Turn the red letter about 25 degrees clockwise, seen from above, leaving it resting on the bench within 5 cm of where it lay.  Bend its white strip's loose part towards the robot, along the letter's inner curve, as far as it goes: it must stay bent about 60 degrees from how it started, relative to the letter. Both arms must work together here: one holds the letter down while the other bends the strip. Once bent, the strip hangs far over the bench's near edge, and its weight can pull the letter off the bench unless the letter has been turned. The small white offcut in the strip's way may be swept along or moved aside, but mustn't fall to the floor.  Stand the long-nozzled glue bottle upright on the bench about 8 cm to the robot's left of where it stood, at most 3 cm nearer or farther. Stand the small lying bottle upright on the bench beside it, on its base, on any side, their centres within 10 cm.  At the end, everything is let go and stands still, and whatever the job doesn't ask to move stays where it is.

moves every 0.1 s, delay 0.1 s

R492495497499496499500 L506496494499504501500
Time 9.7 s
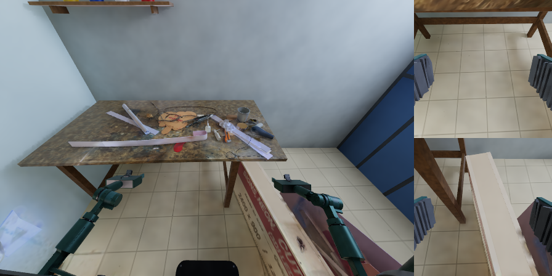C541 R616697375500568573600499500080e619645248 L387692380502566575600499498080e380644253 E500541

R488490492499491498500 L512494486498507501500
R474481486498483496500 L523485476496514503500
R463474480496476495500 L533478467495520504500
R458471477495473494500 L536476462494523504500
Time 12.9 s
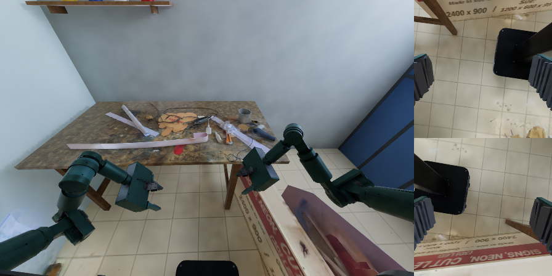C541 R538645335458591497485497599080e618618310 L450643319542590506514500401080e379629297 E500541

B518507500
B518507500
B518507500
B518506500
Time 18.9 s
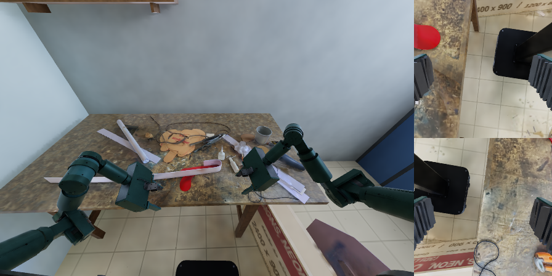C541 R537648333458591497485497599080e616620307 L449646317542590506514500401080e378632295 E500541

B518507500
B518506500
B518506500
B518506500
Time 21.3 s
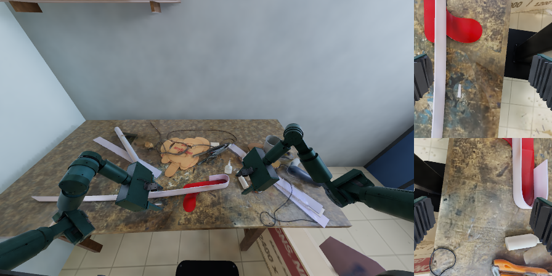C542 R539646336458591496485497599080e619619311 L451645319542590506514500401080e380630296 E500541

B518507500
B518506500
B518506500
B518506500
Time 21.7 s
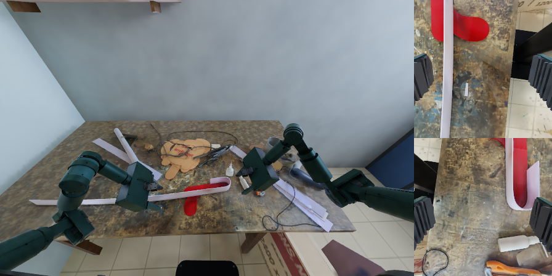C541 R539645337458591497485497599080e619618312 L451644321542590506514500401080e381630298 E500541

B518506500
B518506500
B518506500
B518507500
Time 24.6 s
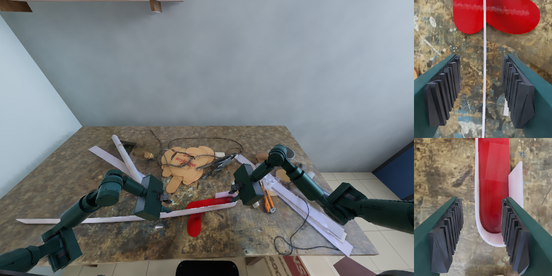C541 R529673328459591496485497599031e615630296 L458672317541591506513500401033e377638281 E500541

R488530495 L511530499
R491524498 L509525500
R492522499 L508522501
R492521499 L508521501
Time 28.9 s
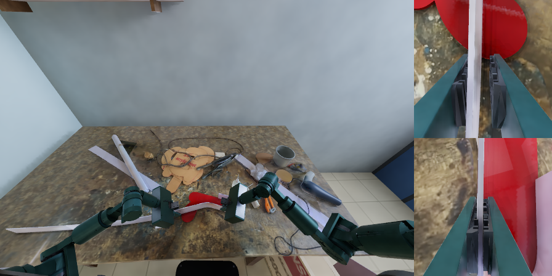C541 R520689324461591515528497596004e605641275 L465688317540591513531500405014e383643268 E500541

L505500488500490500500
L505501488500490500500
L505500489500490500500
L505500490500490500500
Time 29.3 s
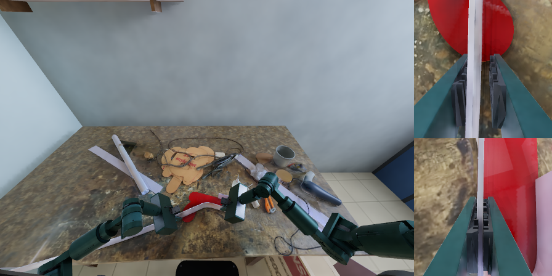C541 R520689324461591515528497596004e605641275 L468688312538591519545500411014e387644260 E500541

L506500489500490500500
L506500490500490501500
L507500490500490500500
L507500491500490500500
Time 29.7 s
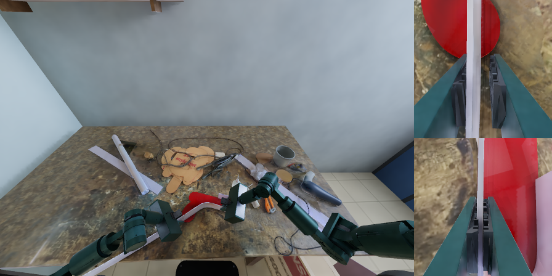C541 R520689324461591515528497596004e605641275 L470688308534591525559500419014e392645252 E500541

L506500493500492500500
L506500493500493500500
L505500494500494500500
L504500495500495500500
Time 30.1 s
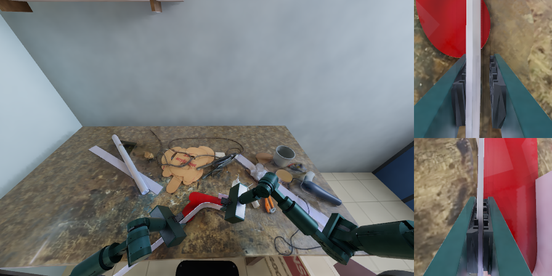C541 R520689324461591515528497596004e605641275 L473688306531590529568500426014e396645247 E500541

L504500495500495500500
L504500496500495500500e501500501
L503500497500497500500e498500505
L502501498500499500500
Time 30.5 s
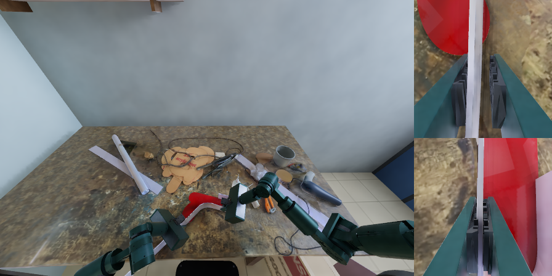C541 R520689324461591515527496596004e605641275 L473688305528591532573502431014e398645245 E500541

L501500499
hold
hold
hold
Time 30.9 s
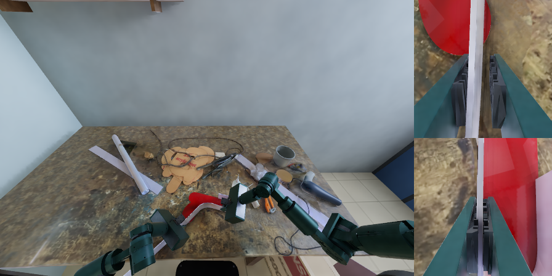C541 R520689324461591515527496596004e605641275 L473688305528591532573502432014e398645246 E500541

hold
hold
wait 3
R500500500500502501526 L501500499500500500517
R501500500500502501526 L501500499500500500517
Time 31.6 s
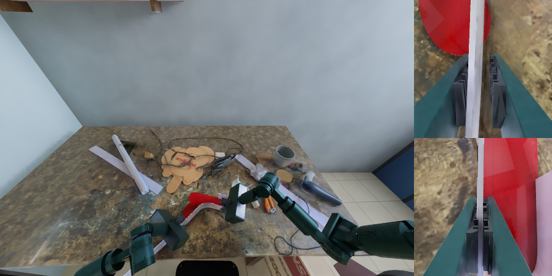C541 R521690324461591515531498595010e606641275 L474688304528591532573501431021e398645246 E500541

R501500500500499500519 L500500500500500500510
R500499500500499500508
hold
hold
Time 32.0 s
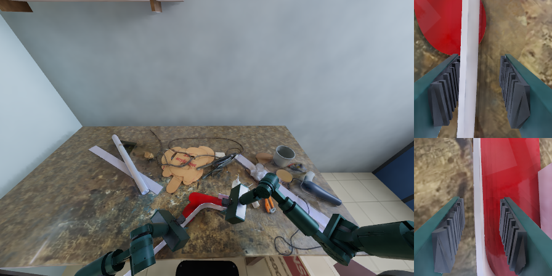C541 R521690323461591514530498595029e606641275 L474688304529591531573501431030e398645246 E500541

hold
R500494500 L500494500
R500488500 L500488500
R501477500 L500475500
R502468501500500501500 L500465500499500501500
R510464502502501506500 L501462500495500504500e531496531
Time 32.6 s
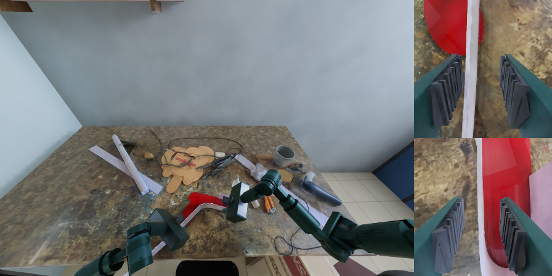C541 R522681323461591514530498595029e608641276 L474679303528591530573501432030e404644250 E500541

R520463502503501511500 L501460500492500507500e541491543
R531469505504501514500 L501465502492500508540
R536474508505501516500 L501474501493500507540
R537489515504500514540e563493484 L502485500496500503540
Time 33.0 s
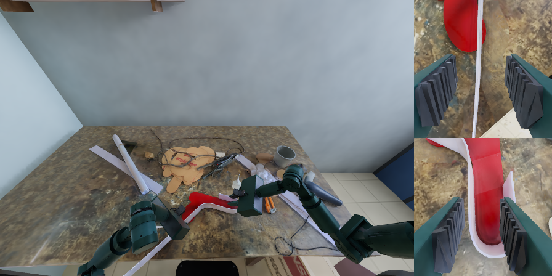C541 R533666326443579521532498595029e623640274 L473665303517597519573501432051e416641262 E500541

R535502521502500511540e555489488 L501496500499500500530e496498519
R534509526502501509531 L500500500500500500518e489499520
R530513527502501508520 L499500501500501501507
R530515528501501508508
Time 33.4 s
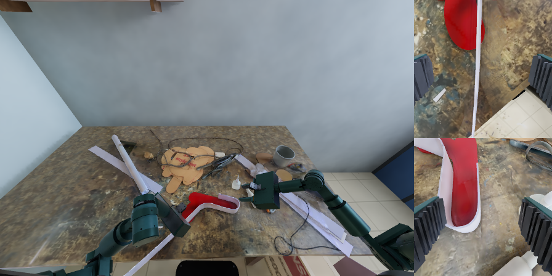C541 R546668337432569524532499595069e641637268 L474663303517597518573500432080e418640268 E500541

R530514528501501508500
R528512527502500507500 Le491499514
R526512526502500507500 Le490498517
R520509519501501506500
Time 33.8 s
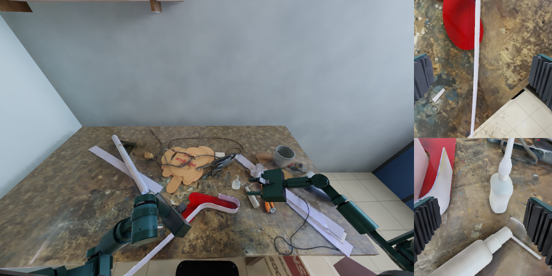C541 R558674348424560526532500595069e647635266 L474664303516597518573500432080e417639270 E500541

R513505512500501504500
R505502505
Le494499510
Le495499508
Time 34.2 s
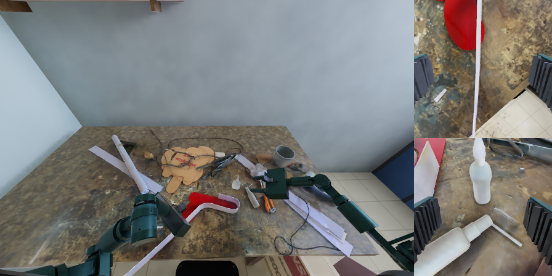C541 R562676351423558527533501594069e648634266 L474664303516597518573500432080e417639271 E500541

hold
hold
hold
R495503502500498500484
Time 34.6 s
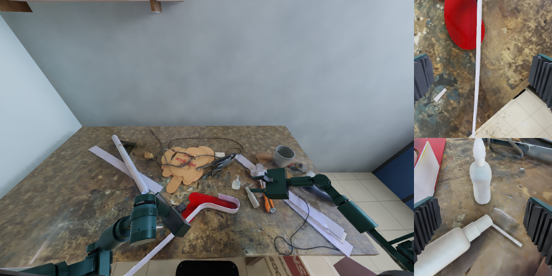C541 R562676351423558527533501594069e647634268 L474664303516597518573500432080e416639273 E500541

R491506503500496500484
R481510507500492500492
R473515510500489500500
R471514510501490500500
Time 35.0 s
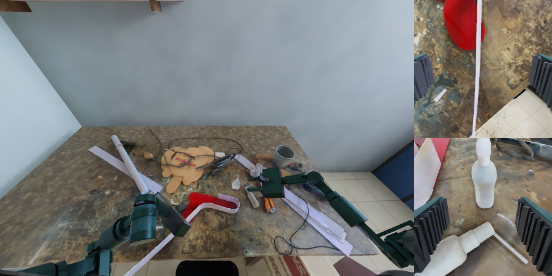C541 R555681354420558518522501598055e641635274 L474664303516597518573500432080e416639273 E500541

R472514508500492500500
R478512505500495500500
R483510504
R487508502
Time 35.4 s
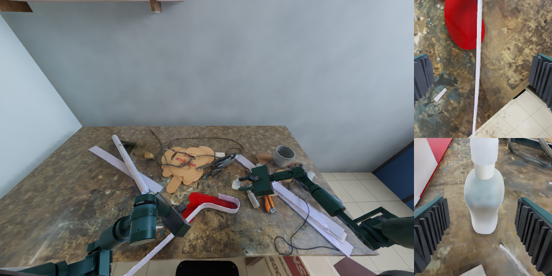C541 R545686356419558511514500599055e632635282 L474664303516597518573500432080e416639273 E500541

R490506502
R495503501
hold
hold
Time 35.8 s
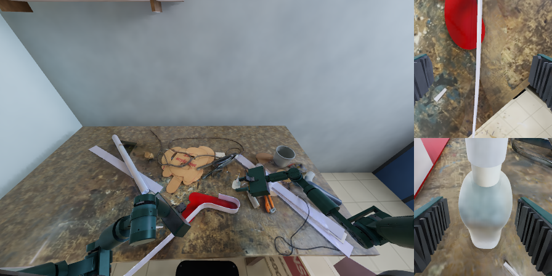C541 R543688356419558511514500599055e629635283 L474664303516597518573500432080e416639273 E500541

hold
R500500500500500500495
R500500500500500500495
R500500500500500500490
R500500500500500500490
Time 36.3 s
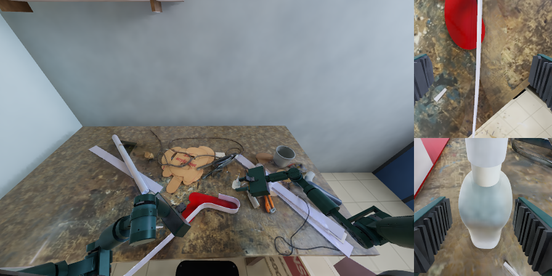C541 R543688356419558511514500599046e629635283 L474664303516597518573500432080e416639273 E500541

R500500500500500500490
R500500500500500500490
R500500500500500500490
R500500500500500500490
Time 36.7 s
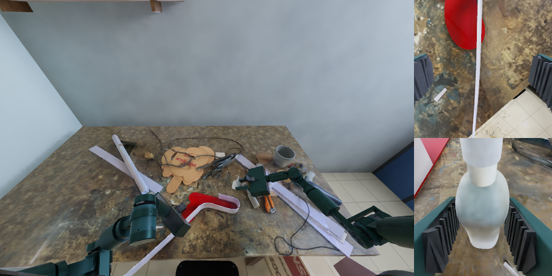C541 R543688356419558511514500599033e629635283 L474664303516597518573500432080e416639273 E500541

R500500500500500500490
R500500500500500500490
R500500500500500500490
R500500500500500500490
